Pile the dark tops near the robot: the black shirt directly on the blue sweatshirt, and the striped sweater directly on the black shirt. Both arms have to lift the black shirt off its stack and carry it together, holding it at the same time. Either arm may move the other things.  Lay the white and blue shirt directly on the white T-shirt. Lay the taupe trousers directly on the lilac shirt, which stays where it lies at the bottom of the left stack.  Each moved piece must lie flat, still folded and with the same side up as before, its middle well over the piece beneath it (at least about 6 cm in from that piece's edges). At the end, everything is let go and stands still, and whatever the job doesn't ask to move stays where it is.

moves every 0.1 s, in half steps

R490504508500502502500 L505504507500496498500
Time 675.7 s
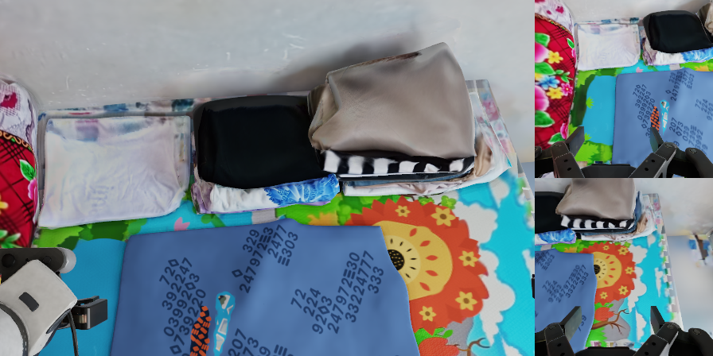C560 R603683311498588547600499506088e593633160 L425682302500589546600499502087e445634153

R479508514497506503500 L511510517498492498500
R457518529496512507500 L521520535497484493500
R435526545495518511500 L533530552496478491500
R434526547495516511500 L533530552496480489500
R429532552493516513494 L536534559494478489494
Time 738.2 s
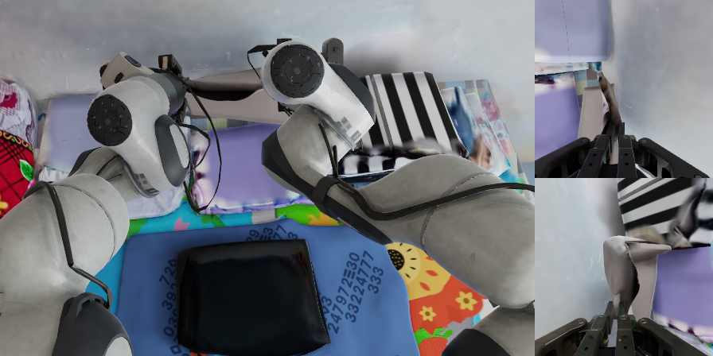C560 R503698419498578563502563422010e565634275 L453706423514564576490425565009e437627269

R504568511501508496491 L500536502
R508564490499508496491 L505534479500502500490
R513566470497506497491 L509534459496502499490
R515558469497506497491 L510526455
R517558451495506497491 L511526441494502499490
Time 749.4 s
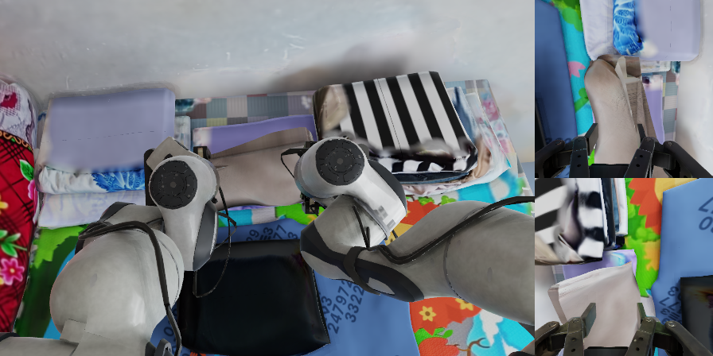C560 R515739384494590544499544410057e570625267 L465741384502584554495446584055e454621260

R468562513546486498500 L474566496528486510500
R469558512542486497500 L474562496526486512500
R469552510537486498500e346572464 L474554498525488510500
R472546508531488497500e344584455 L473542500521488509500
R477536503521490496500 L478526499515490505500
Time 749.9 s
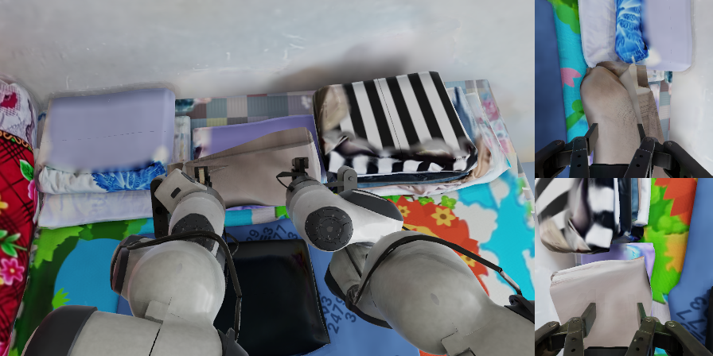C560 R511747387492576565506565424057e549634263 L462752385494574567495433574055e467630266

R483536502517492498500 L476518497511490505500
R491534502512494501500 L476510499511490505500
R500530508514496501500 L476508499512490503500
R502530509514496501500 L478512499512490503500
R501530504510496500500e456550488 L480512498509492504500
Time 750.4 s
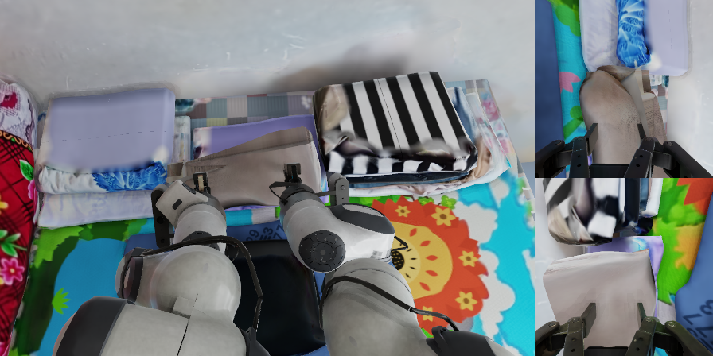C560 R508749388490570571509572431057e536643258 L461755386491570571494429570055e471635269

R500532500510496500500e461548489 L478514497509490504500
R500532498511496498500 L480512500509490504500
R506528493506496499500 L482506500507492504500
R511526488 L484502500506494501500
R517520489 L484498500504494501500
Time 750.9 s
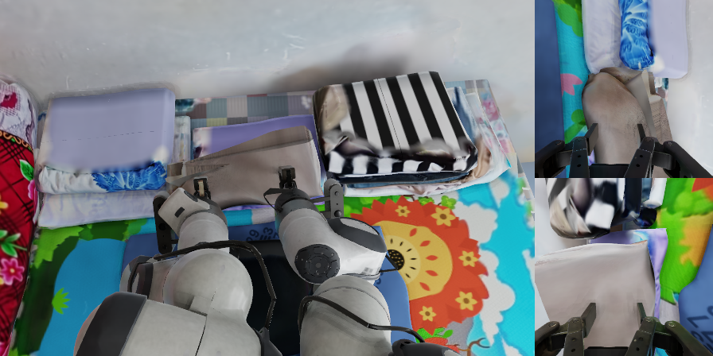C560 R505752390488565575509576436057e530651256 L460758385489567573494426567055e474639271

R520514492 L482494500504494501500
R520512492 L482492498502494500500
R520514492 L482494498502494500500
R518514492 L484496497
R514512493 L491498496
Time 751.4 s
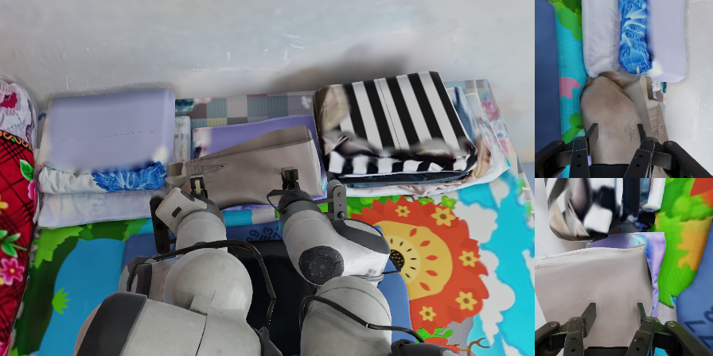C560 R507753389488565575510576436057e529651256 L458757386487567573492425566055e474639271

R507508495 L497498495
R502504498 L499500494
L499500494
L499502494
L497502495
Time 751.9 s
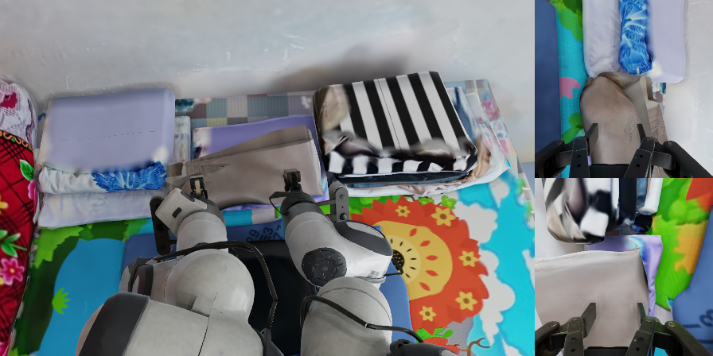C560 R508754389488565575510576436057e529652257 L458757386487566574492425566055e475639270

L497500497
hold
hold
hold
hold
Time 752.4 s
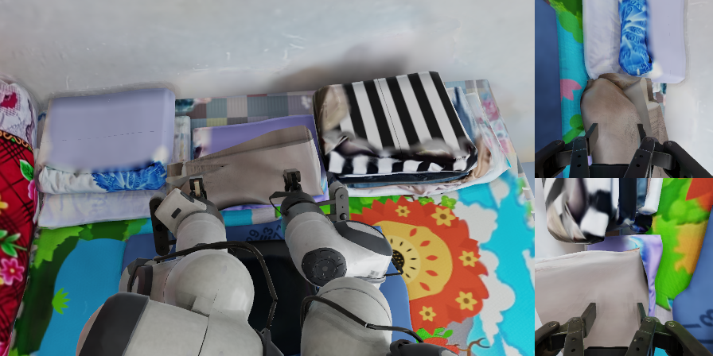C560 R508754389488565575510576436057e529652256 L458757385486567573493425566055e475639270

hold
hold
hold
hold
hold
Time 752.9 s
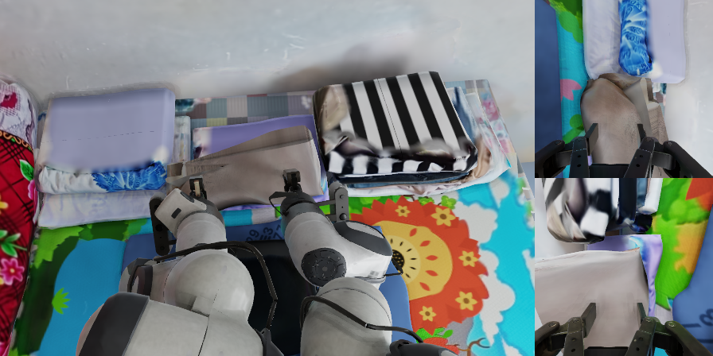C560 R507754389488565575510576436057e529652256 L458757385486567573493425566055e475639270

hold
hold
hold
R500500498 L507502497
R501500496498498500500 L513506497498502500500
R502502492496496499500 L528514496495506497500
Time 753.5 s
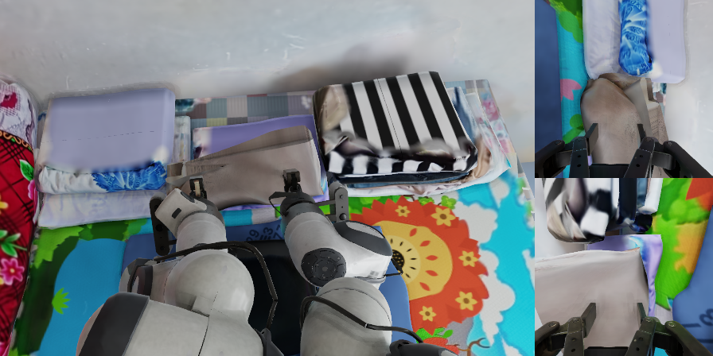C560 R507754389488565575510576436057e529652256 L458757385487567573493425566055e475639270

R503504488494494499500 L540520495491510496500
R503506486494494499500 L538520494491510496500
R503506484492494500500 L535520498491510496500
R504506482492494500500e535464520 L529516500491510494500
R502508480492494500500e538460523 L526514504491510494500
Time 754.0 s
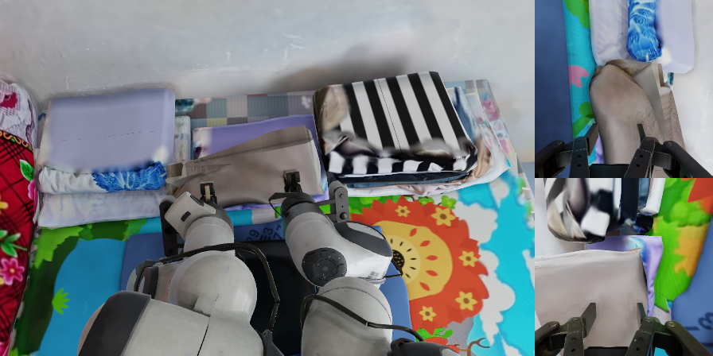C560 R508755389488565575513576436057e530651257 L464761383491569572495428569055e475639271

R501506478489494502500 L523510505491510494500
R499502475489496504500 L523506507491508494500
R500502473489496504500 L525506506491508494500
R498502473489496504500 L528504504491508494500
R497502475491496502500 L524504503493506496500
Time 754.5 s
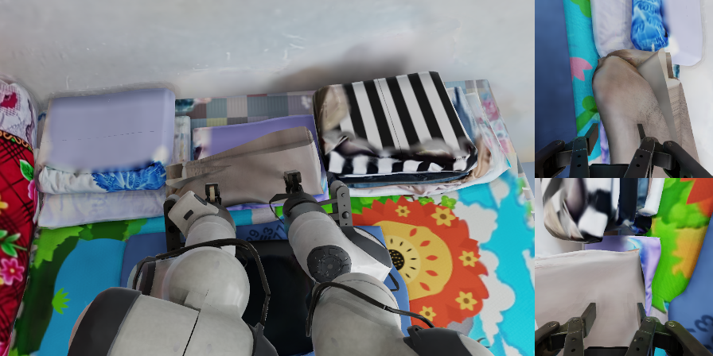C560 R508755388487567574514575435057e533649260 L467763383494571570496430571055e473639272

R497502477491496502500 L518500504493504496500
R497500477491498502500 L513498505495504497500
R496500479491498502500 L511498505495504497500
R496500479491498502500 L509498504497504497500
R498500481493498503500 L509498504495504497500
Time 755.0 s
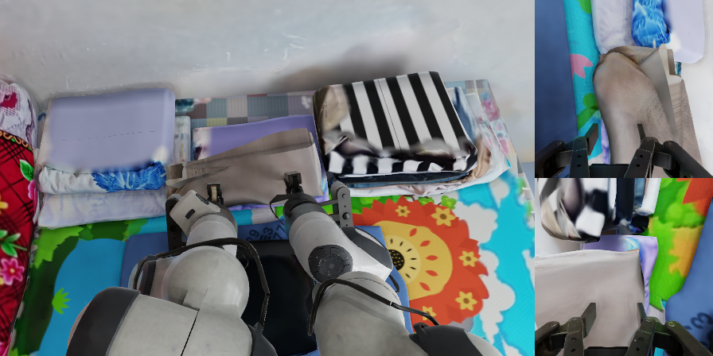C560 R508756387486568572514574434057e534647260 L467763384495572569497430572055e472639272

R498498483494498501500 L507498504
R498498489 L507496504
R499498494 L507498504
L505500503
R501500504 L504504501
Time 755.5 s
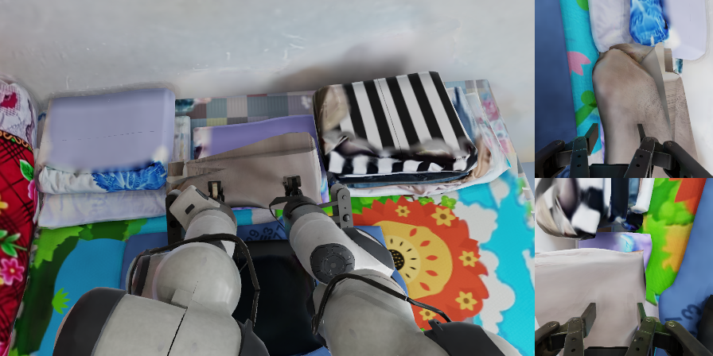C560 R508755385485570570514572432057e536644260 L468762384497573568497432573055e470637272

R503500507 L500506500
R503500507 L500506500
R503500507 L498504500
R503500507 L498504500
R503500507 L498504500
R503500507 L498504500
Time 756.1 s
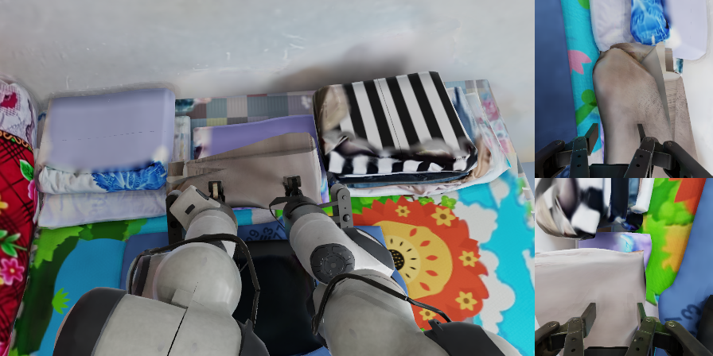C560 R508755385485570570514572432057e536644260 L469762384497573568496432573055e470638272

R503500507 L498504500
R503500507 L498504500
R503500507 L498504500
R503502507 L498504500
R501502506
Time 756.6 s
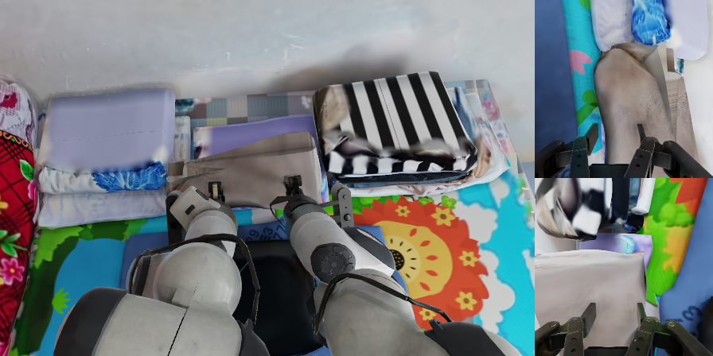C560 R508755385486570570514572432057e536644260 L469763384497573568496432573055e470638272

R499502504
R497502503
R497502503
R495502503
R495502503
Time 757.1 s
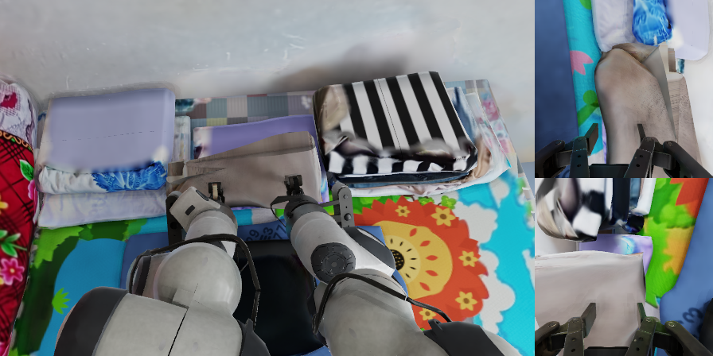C560 R508755385486570570515572432057e536645260 L468763384497573568496432573055e470638272

R495502503
hold
hold
hold
hold
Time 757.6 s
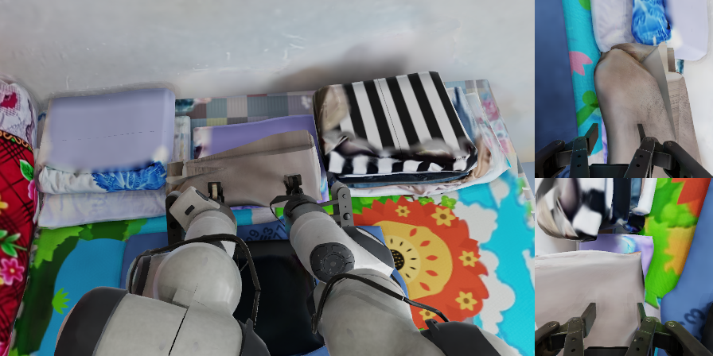C560 R508756386486569571515572432057e536645260 L468763384497573568497432573055e470638272

hold
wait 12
R499502494 L501504496
R500506490 L500506492
R501508486 L500510490
R502512482 L501512486
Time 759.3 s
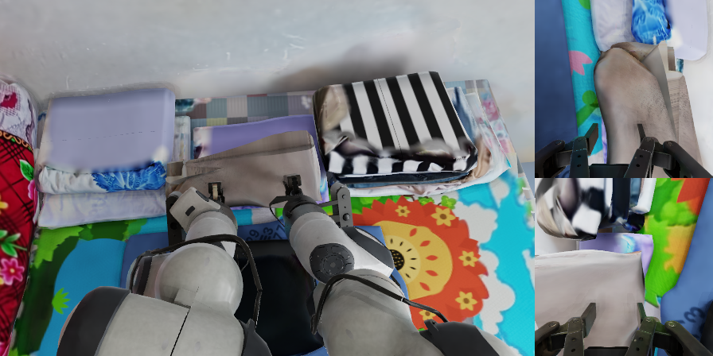C560 R508756386485569571514572432057e536645260 L468763384497573568497432573055e470638272

R502514480 L500516490
R503514478 L500520492
R502512480 L501524496
R500500500 L500500500500500500500
R500500500
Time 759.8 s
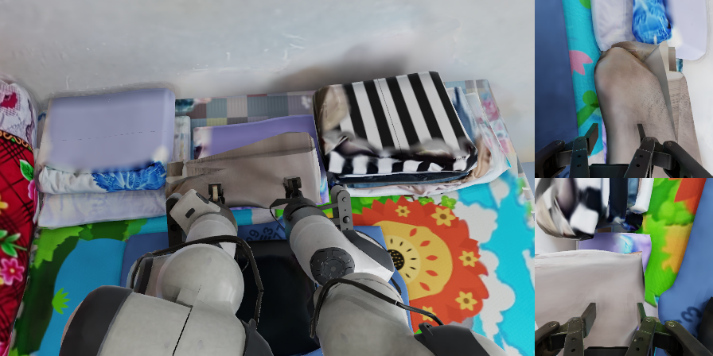C560 R508756385485569571514573433057e535646260 L468764384497572569497431572055e471639273

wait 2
L500506502
L501510506
L501510506
L501510506500500500460
L501510506500500500460
L501510506500500500460
L500516502498500500462
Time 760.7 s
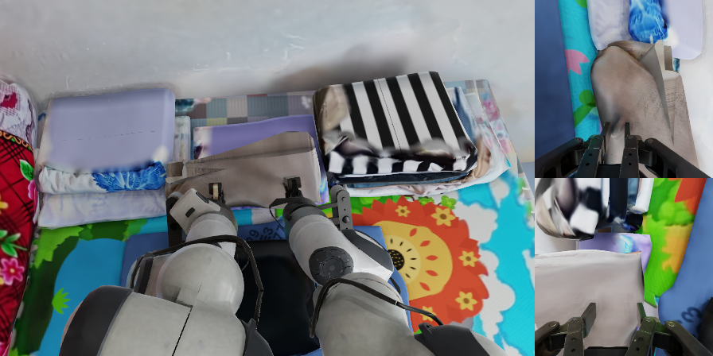C560 R508756385486569571514572433057e535646260 L469763384497571570497430571022e471639273

L498518500496500501478
L498518500496500501478
L498518500496500501478
L498518500
L498518500
L498518500
L498518500
L498518500
L498518500
L498518500
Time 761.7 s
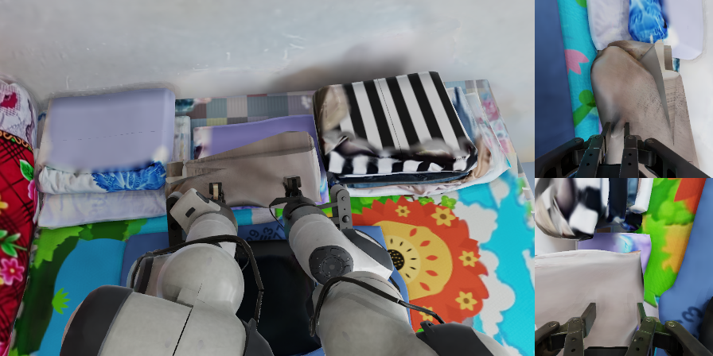C560 R508756385486569571514572432057e535646260 L469763385497571570497430571021e471639273

L498518498
L498518498
L498518498
L498518498
L498518498
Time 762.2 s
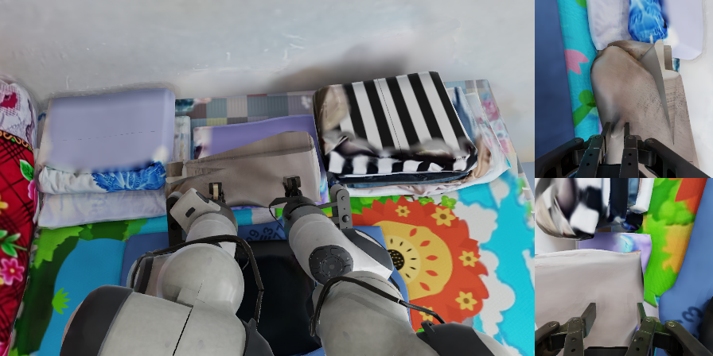C560 R508756385486569571514572432057e535646260 L469763385497571570497429571021e471639273

L498518498
L498518498
L498518498
L498518498
L498518498
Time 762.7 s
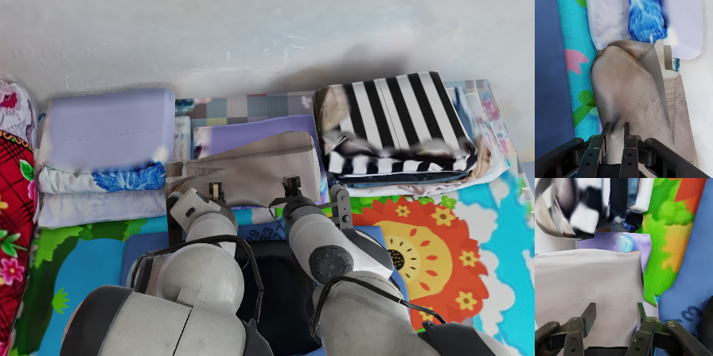C560 R508756385486569571514572432057e535646260 L469763385497571570497429571021e471639273

R503504497 L498518498
R504506493 L498518498
R505510489 L498518498
R505514485 L498518498
R506516481 L498518498
R507518479 L498518498
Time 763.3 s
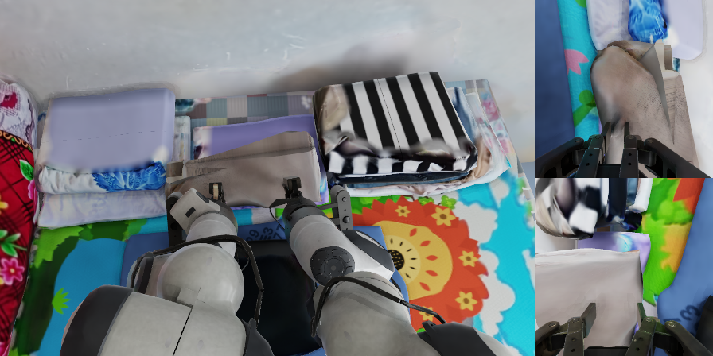C560 R508756384485569571514572432057e535645260 L469763385497571570497430571021e471639273

R507522477 L498518498
R507520479 L498518498
R505512487 L498518498
R508504500 L498518498
R508498508505504503500 L498518498
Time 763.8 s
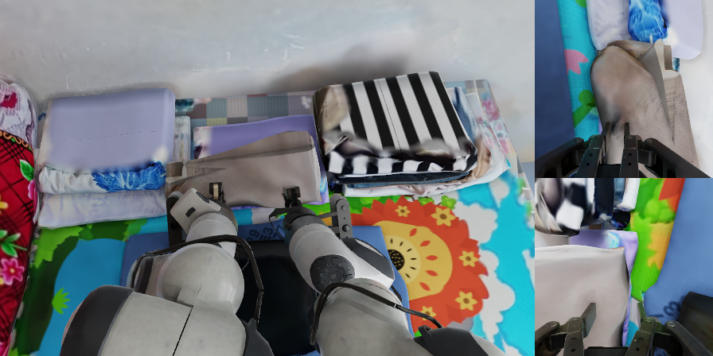C560 R507760380485571569516571431057e535645259 L469763385497571570497429571021e471639273

R508496510505504503500 L498518498
R508494512505504503500 L498518498
R508496512506504501500 L498518498
R508496512 L498518498
R505500507 L498518498
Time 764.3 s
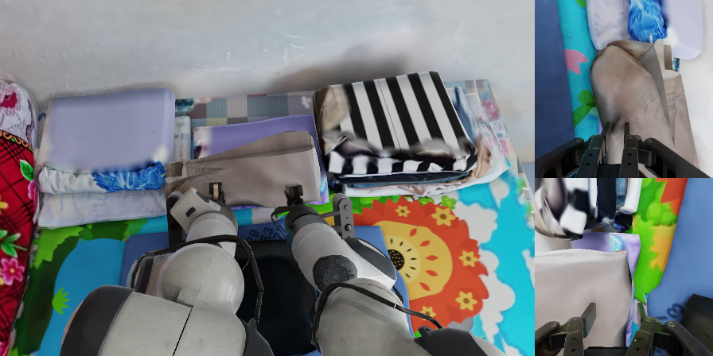C560 R508758381485570570514572432057e534645259 L469763385497571570497429571021e471639273

R499504504 L498518498
R498506502 L498518498
R498506502 L498518498
R499502504 L498518498
R499500504 L498518498
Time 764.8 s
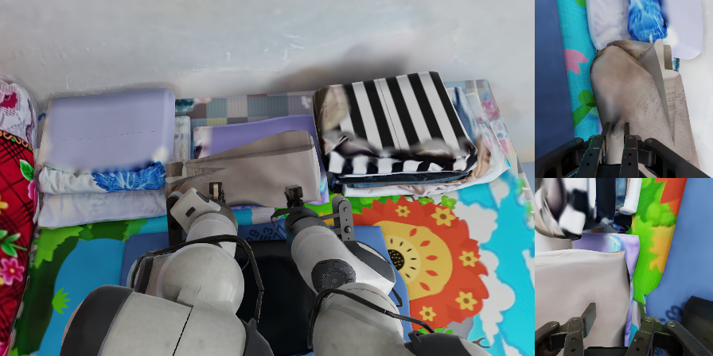C560 R509759381486569571515572433057e533647258 L469763385497571571497429571021e471639273

R499498506 L497518497
R497498503 L497518497
R495498503 L497518497
R497498503 L497518497
L497518497
L497518497
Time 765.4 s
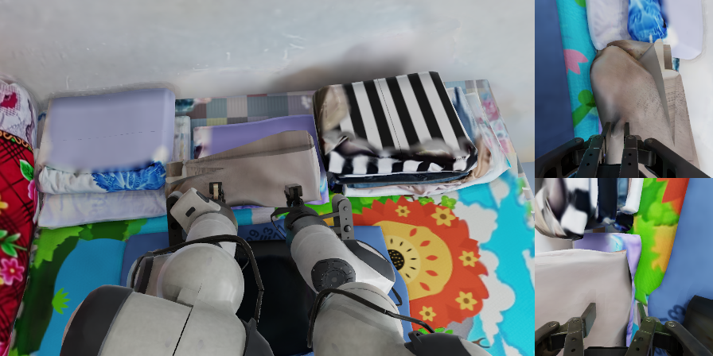C560 R508759381485569571514573433057e533647258 L469763385497571571497429571021e471639273

L497518497
L497518497
R501506506 L497518495
R500510510 L497518495
R500510510 L497518495
R499514512 L497518495
R497518512 L497518495
R496516509 L497518495
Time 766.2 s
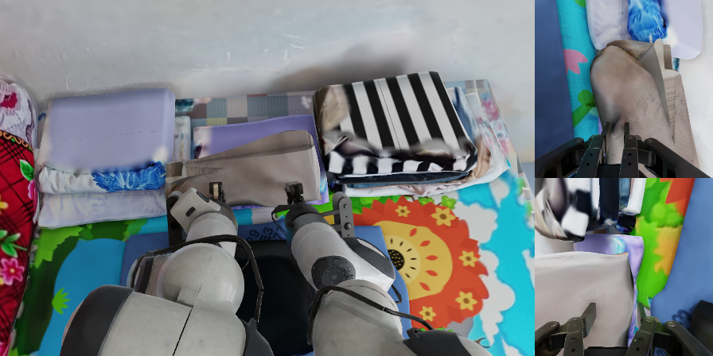C560 R509759383486568572514573433057e533649259 L469763385497571571497429571021e471639273

R496518509 L497518495
R495520511 L497518495
R494518507 L497518495
R496520509 L497518495
R496522509 L497518495
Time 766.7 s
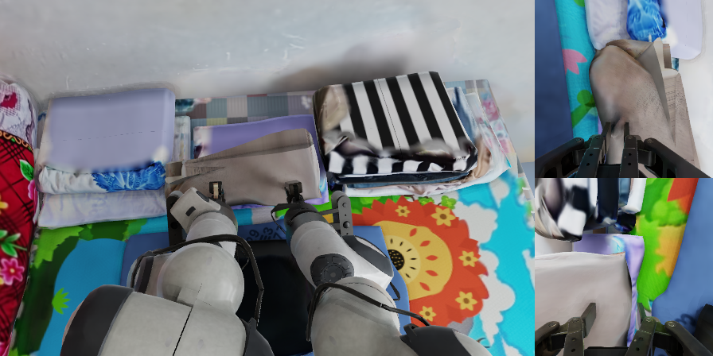C560 R509761385486568572514573433057e533650260 L469763385497571571497429571021e471639273

R497524512 L497518493
R497526514 L497518493
R499528516 L498520491
R499530516 L498520489
R499528512 L499520487
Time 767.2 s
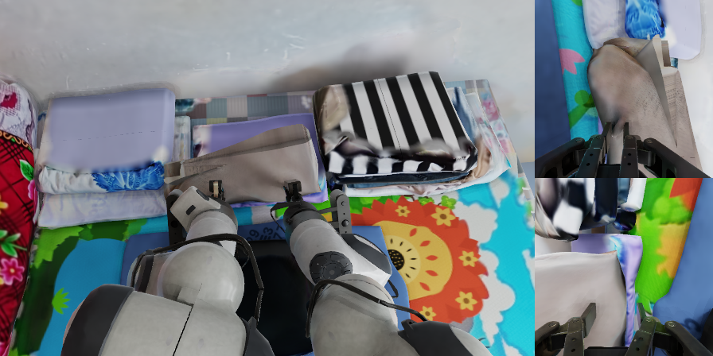C560 R508762386485568572514573433057e533652262 L469762386497570571497429570020e471640273

R499530514 L499520487
R500500500500500500500 L497520485
R500500500 L497520485494500501490
L498520483494500501490
L498518483494500501490
R500504502 L498518483494498501490
R501510504 L498518483494498501490
R499510504 L498518483494498501490
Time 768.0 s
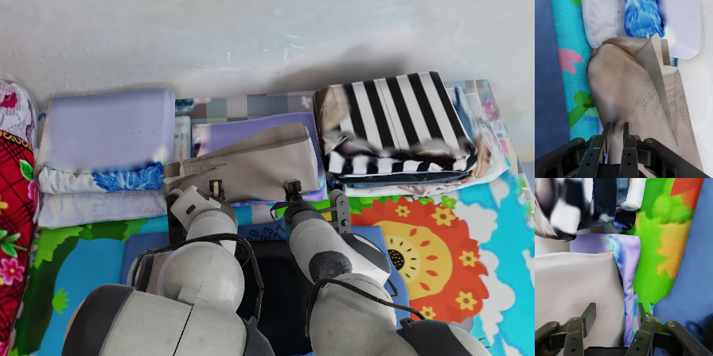C560 R508763387485568572514573433057e532653263 L469763386497570571497429570019e471640274

R499510504500500500460 L498518483494498501490
R501510504500500500460 L498518483494498499490
R501508504500500500460 L498518483494498499490
R501510504500500500462 L498518483494498499490
R499508504500500500478 L498518483494498501490
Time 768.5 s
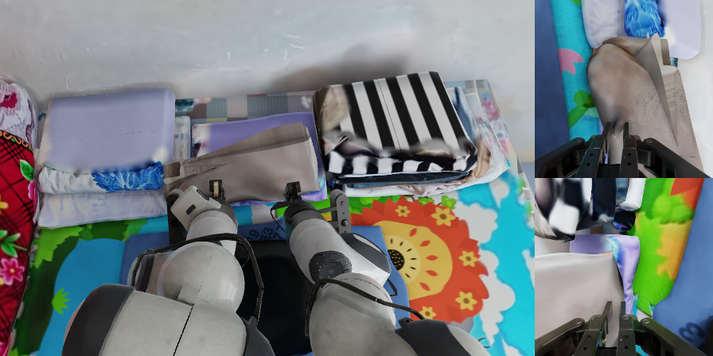C560 R508764388485568572513573433012e532653263 L469763386497570571497429570019e471640274

R500506502500500500486 L498518483494498499490
R500508500498500500491 L498518483494498499490
R500508498498500500491 L498518483494498499490
R500508498498500500491 L498518483494498499490
R500506498 L498518483494498499490
R500506498 L498518483494498499490
R500506498 L498518483494498499490
R500506498 L498518483494498499490
R500506498 L498518483494498499490
R500506498 L498518483494498499490
R500506498 L498518483494498499490
R500506498 L498518483494498499490
R500506498 L497518485494498499490
R500506498 L497518485494498499490
R500506498 L497518485494498499490
R500506498 L497518485494498499490
R499502496 L497514485494498499490
R499498494 L497510485492498498490
R500486490497502497491 L497502485492500498490
R501476484 L499492485490500498490
R501456478495504495491 L500476484489502495490
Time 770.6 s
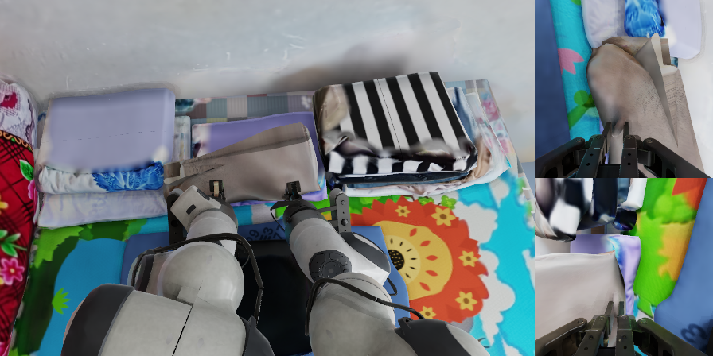C560 R508764388486568572514573433009e532653263 L469763386497571571498429571019e470640273

R501438469493506492491 L500460482487504495490
R502418464492506492491 L499442477485506493490
R501400457490506492491 L500426473488508491490
R503384458489504494491 L502410474490508492490
R505376460489504494491 L502398474492508490490
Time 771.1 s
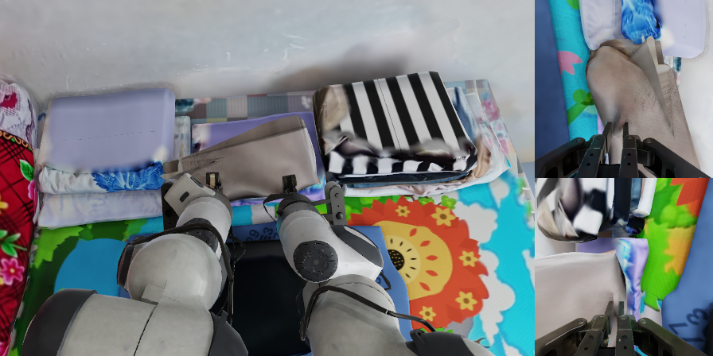C560 R507757387492570571515571431009e533647258 L468759387500575566496434575018e464634272

R504380462491504496491 L503398476494508490490
R504388464493502496491 L505400479496506491490
R503410466492502498491 L507416477497506493490
R503430468494500499491 L509432477499506496490
R505454468494498501491 L511450476498506498490
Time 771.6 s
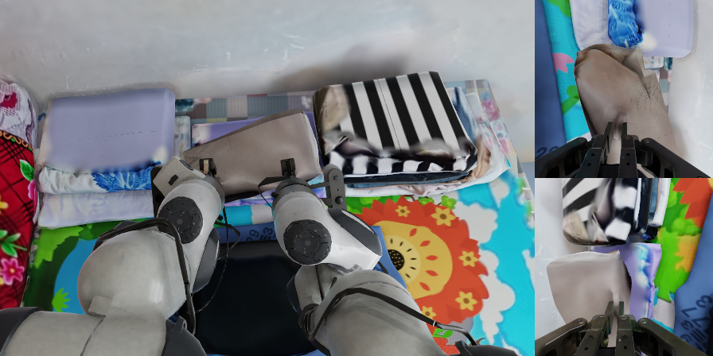C560 R507740386497572569516569429010e539636252 L467746387505577564494436577015e455626266

R506470471 L511462476
R506478471 L507468477
R506480473 L505470479
R506478473 L502470480
R506478473 L500470480
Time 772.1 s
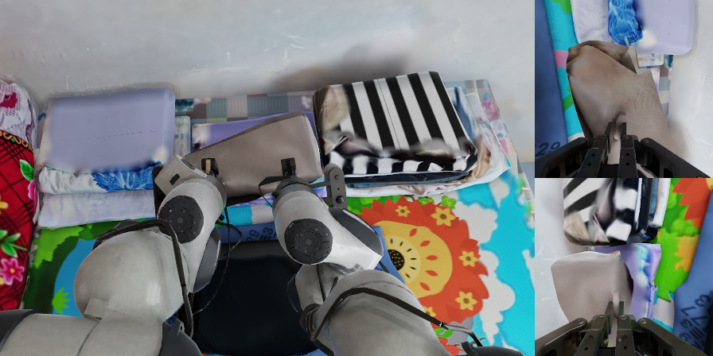C560 R507740385497573569516568429009e540634252 L469746386506577563495437578014e454625265

R506478475 L500470482
R503478478 L499472485
R501482486 L499476494
R500488492 L500484502
R498496498 L503492507
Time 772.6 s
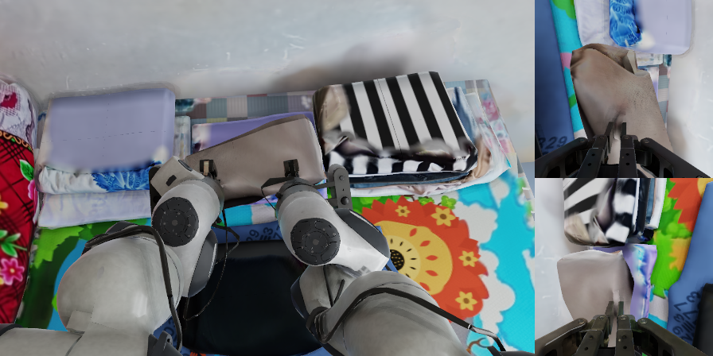C560 R508736382495574567516567427009e543630250 L468742383506578563496437578013e453622261

R498502502 L502500509
R497506505 L502504509
R495506505 L502504511
R497506505e484512497 L500504510
R497506505 L500504510
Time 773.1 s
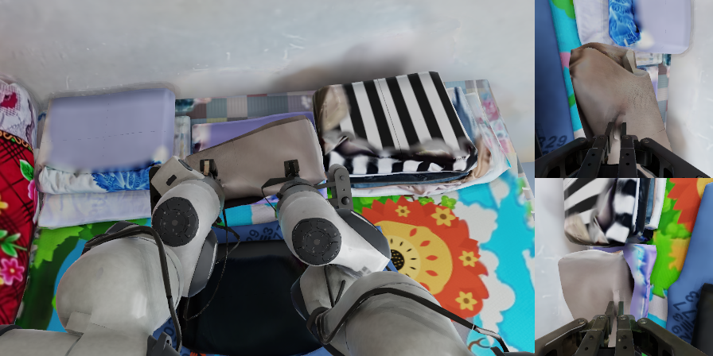C560 R508736382495574567517567427009e544629250 L469742383507578563496437578013e453622261

R497506505 L500504510
R496508507 L500504510
R496506507 L500504510
R498504508 L500502510
R498502508 L500502510
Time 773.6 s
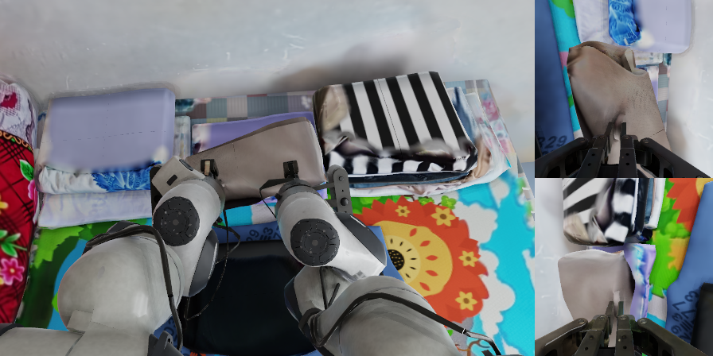C560 R508737382496574567517567427008e542630249 L469742383507578563496437578013e453622262

R498502508 L498500508
R499500506 L497500505
hold
hold
L496498499
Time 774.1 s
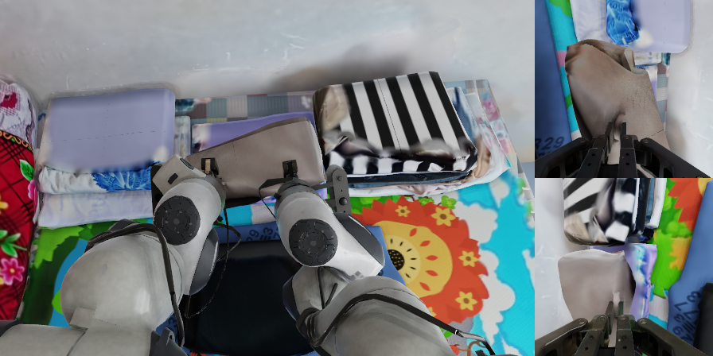C560 R508737382496574567516567428008e542631249 L469742384507577563497437577013e453623262

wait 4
R502494502 L500496500
R501488504 L500492502
R500472510500502502492 L499482506
R501458515 L500474510500502502490
R500440518500504502492 L501464515
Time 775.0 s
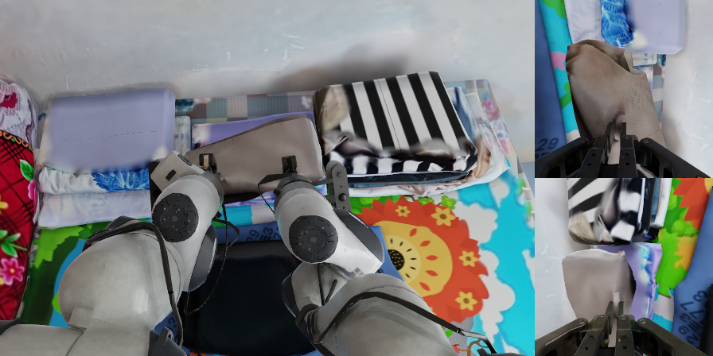C560 R507735384495573569516568429008e542631250 L468740387506576565496435576013e453623262

R500424520497506503492 L503456515497504503490
R499414524495508503492 L504448517495508505490
R498408526495508505492 L504444517494510507490
R499404534496508507492 L504440521494512509490
R499406543496508507492 L505440524494514509490
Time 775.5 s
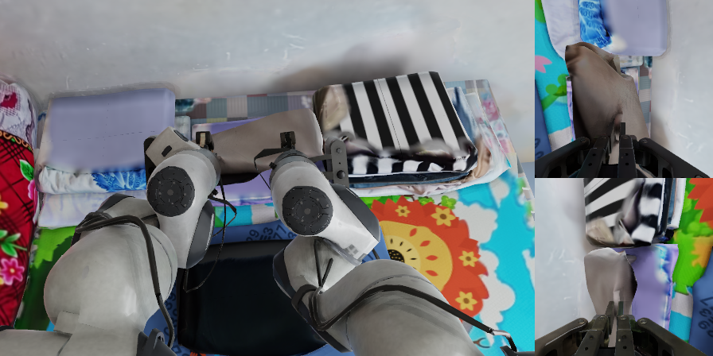C560 R506722391497572569512569428008e546628250 L467730394506575565497435576011e451622261

R497410549496508507492 L507442526494514509490
R492414554496508507492 L508444528494516509490
R491418559499508506492 L508448537496516509490
R489418567501508506492 L507452541496516509490
R489420576505508505492 L506460546498516508490
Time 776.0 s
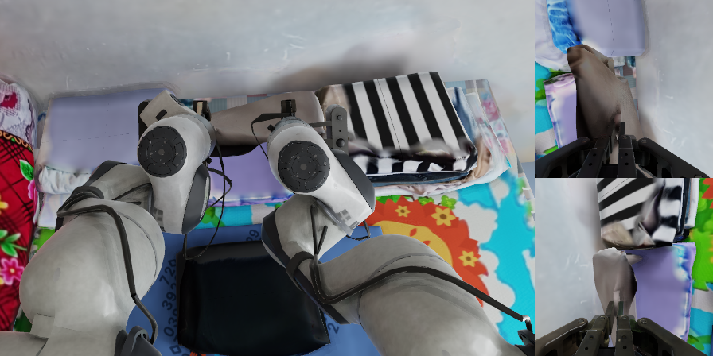C560 R506712399498573568507568427008e549628254 L466719403507575566502434575009e448621261

R489426586507508504492 L507470553498516508490
R490436594509508504492 L507484561499514506490
R490446600510506502492 L508498565499514506490
R492460582508506500492 L512514546497512503490
R494466581508504500493 L513522544497510503490
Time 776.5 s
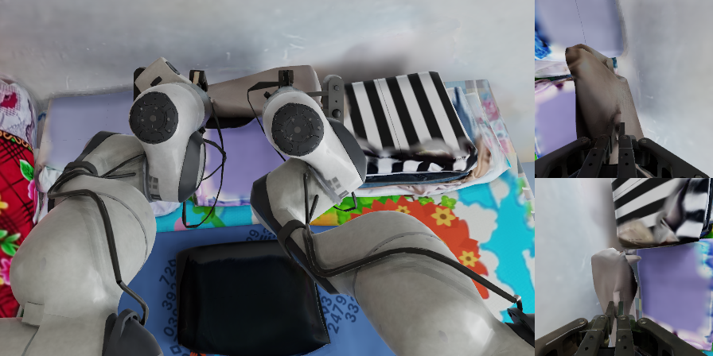C560 R504705411499572569503569428008e548632261 L464710415508572568507431572009e446624266

R494468574508504500493 L514526538495510503490
R494466572508504500493 L513522536495510503490
R495464558508504500493 L515522524493510503490
R496462554508504502493 L517522518493510503490
R497462549508502502493 L515522514493508503490
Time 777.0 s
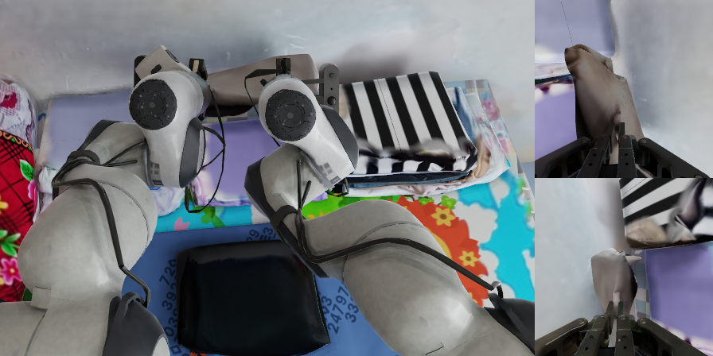C560 R504705419500571570503570429008e547638266 L463710422509571569507430571009e445629271

R498462547506502501493 L516522512493508503490
R498462545506502501493 L518522510493508503490
R499462543506502501493 L519524508493510503490
R497464542508502502493 L517524508493510503490
R497464542508502502493 L517524508493510503490
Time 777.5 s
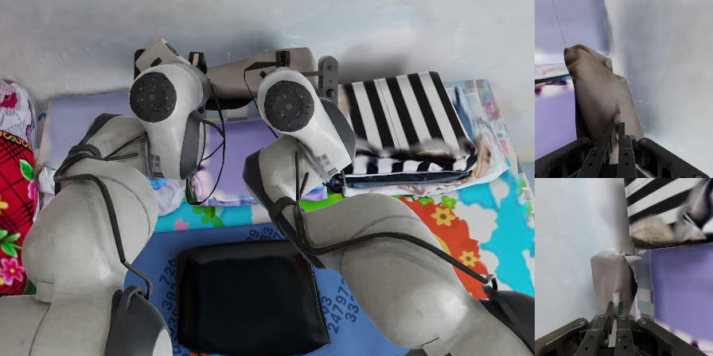C560 R504704423501571571502571429008e547640269 L463710426509571570507429570009e445631273

R498464538508502502493 L518526504493508503490
R499464533506502501493 L519526498493508503490
R500464527 L520526494493508505490
R499464522 L519524490493508505490
R500464520 L519524488493508505490
